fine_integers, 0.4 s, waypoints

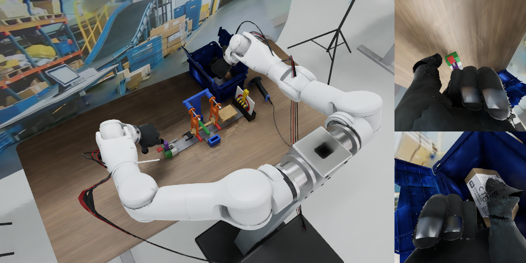R 677 -250 150, 54 -53 -65, -16 -83 54, 23, tips -12 -121 190, -10 -164 190, -19 -128 102, 4 -122 105, 16 -120 95. L 480 278 146, -2 9 -100, 24 -97 -9, 41, tips -25 108 196, -25 165 199, -21 118 118, -1 114 120, 10 115 110. Camera -109 453 1187, 43 -31 -85, -58 -81 0
67694,-25040,15047,24216,131,7860,2324,-1193,-12140,19025,-986,-16377,19038,-1885,-12757,10214,413,-12151,10488,1628,-12013,9482,48042,27821,14598,-30265,-3634,195,4129,-2488,10790,19550,-2468,16454,19915,-2072,11832,11846,-149,11371,12000,976,11491,11014

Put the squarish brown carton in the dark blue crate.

67673,-25019,14374,24221,147,7860,1263,-1202,-12142,19026,-989,-16383,19040,-1887,-12757,10213,409,-12151,10483,1627,-12013,9480,48056,27747,14624,-30398,-3681,210,4428,-2382,10878,19531,-2383,16336,19879,-2072,11832,11846,-144,11369,12009,983,11487,11025
